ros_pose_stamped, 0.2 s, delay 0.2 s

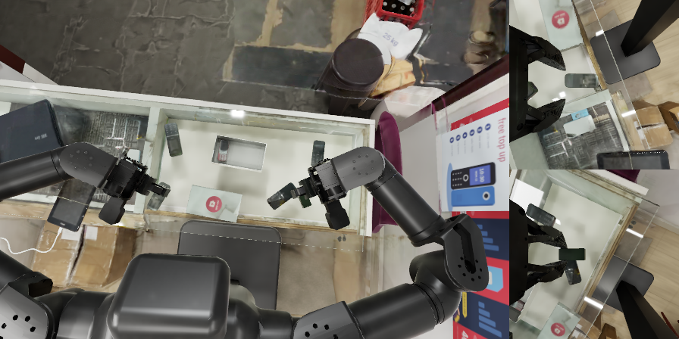R 303 -259 79, -6 10 -99, -44 89 12, 29. L 276 228 56, 0 0 -100, 37 93 0, 67. Camera 215 -100 1006, 15 0 -99, 10 -100 1
right_pose: {position: {x: 0.3025, y: -0.2589, z: 0.0791}, orientation: {x: 0.229, y: -0.972, z: -0.055, w: 0.017}}
right_gripper: {position: 0.0290}
left_pose: {position: {x: 0.2756, y: 0.2279, z: 0.0565}, orientation: {x: 0.189, y: 0.982, z: -0.001, w: 0.002}}
left_gripper: {position: 0.0675}

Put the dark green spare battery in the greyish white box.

right_pose: {position: {x: 0.3286, y: -0.2137, z: 0.0814}, orientation: {x: 0.186, y: -0.979, z: -0.080, w: 0.016}}
right_gripper: {position: 0.0154}
left_pose: {position: {x: 0.2732, y: 0.2223, z: 0.0478}, orientation: {x: 0.188, y: 0.982, z: 0.000, w: -0.001}}
left_gripper: {position: 0.0677}
